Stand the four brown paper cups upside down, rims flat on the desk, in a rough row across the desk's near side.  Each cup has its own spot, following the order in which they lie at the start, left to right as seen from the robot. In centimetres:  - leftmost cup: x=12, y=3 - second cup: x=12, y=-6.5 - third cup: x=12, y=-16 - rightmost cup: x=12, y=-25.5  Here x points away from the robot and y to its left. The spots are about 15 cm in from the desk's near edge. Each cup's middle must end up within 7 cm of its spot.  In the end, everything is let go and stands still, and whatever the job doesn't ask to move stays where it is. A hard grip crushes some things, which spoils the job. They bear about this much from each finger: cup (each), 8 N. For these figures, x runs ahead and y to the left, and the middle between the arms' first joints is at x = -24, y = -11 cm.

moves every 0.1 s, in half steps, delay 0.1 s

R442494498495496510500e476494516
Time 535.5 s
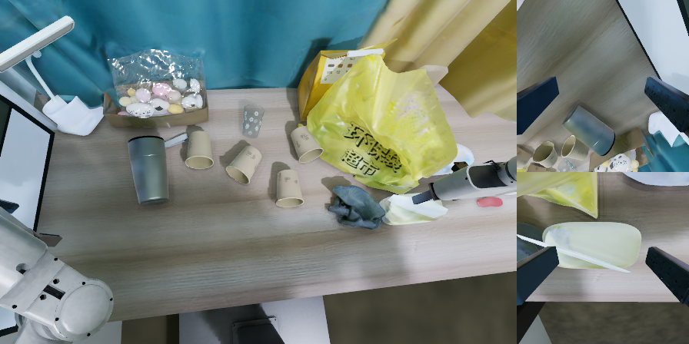C571 R623653287501600499599500511094e653611249 L410637267499600503417498556094e454598237

R313474484483488530500e418476550 L502496502
R238444463474482539500e380454568
R297442457479484526500e402454552
R414472477493492509500e456478519
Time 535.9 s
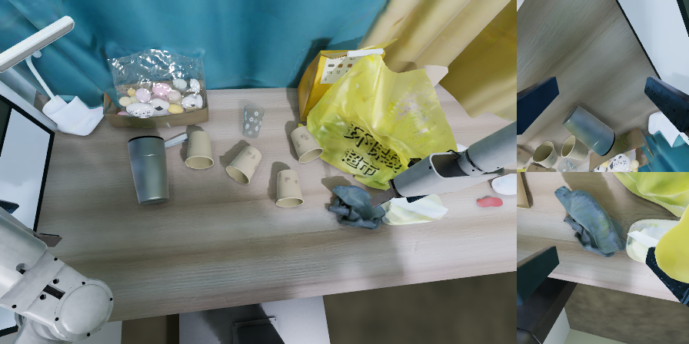C571 R582643282480597485596523518094e641606256 L410637267499600502417498556094e454598237

R481498494
R496504496
R496504496
R496504496
R496502498
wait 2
R485502506500504502500e490500501
R449506529502516504500e467500505
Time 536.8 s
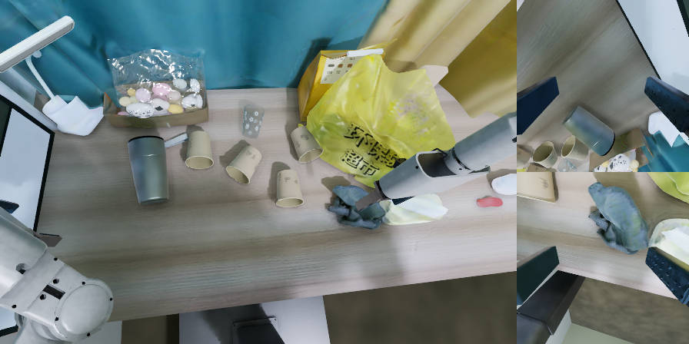C571 R579643282479597484596524518094e636604258 L410637267499600502417498556094e454598237

R406510554503532506500e439496508
R372512573503544508500e413494507
R351516579505550509500e395488503
R341518576505552509500e386484496
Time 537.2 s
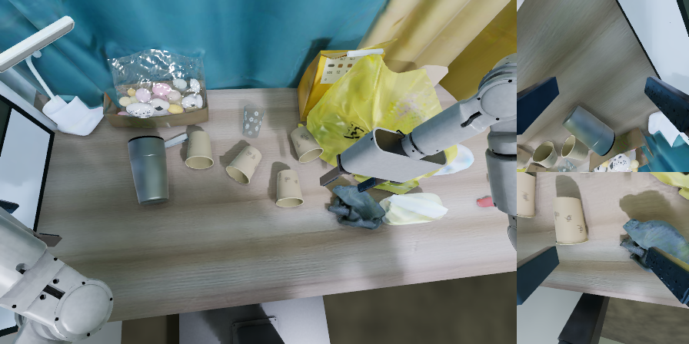C571 R553646297470595495595529486094e619602259 L410637267499600502417498556094e454598237

R342520566507550507500e380478489
R350520551508544503500e383472482
R366516534510536503500e394468477
R388512516510528501500e412474473
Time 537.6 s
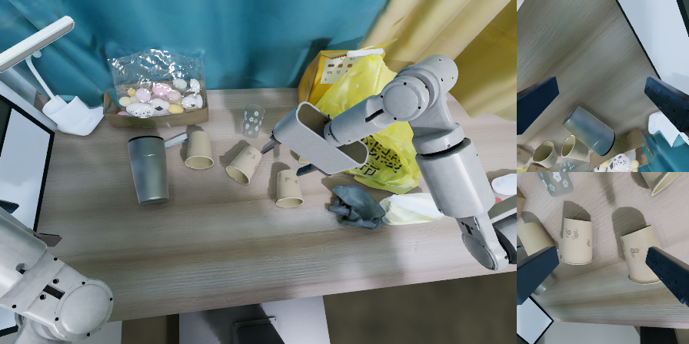C571 R525651308468594510584534458094e598598257 L410637267499600502417498556094e454598237

R417508507508520501500e432476477
R450502501506510501500e461486486
R482500500e486494495
hold
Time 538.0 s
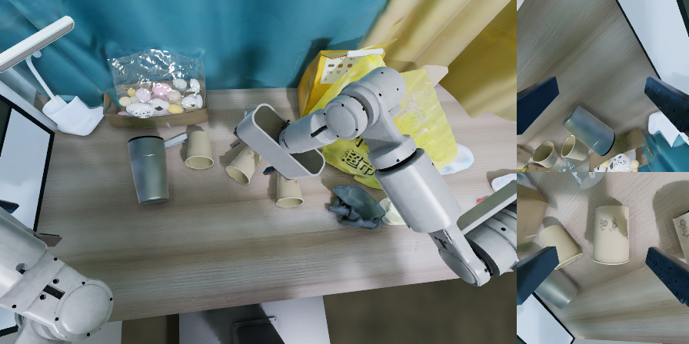C571 R510652310469593519578536449094e585594253 L410637267499600502417498556094e454598237

hold
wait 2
R500512498500500500495
R502524498500500502495
R502528498500500502495
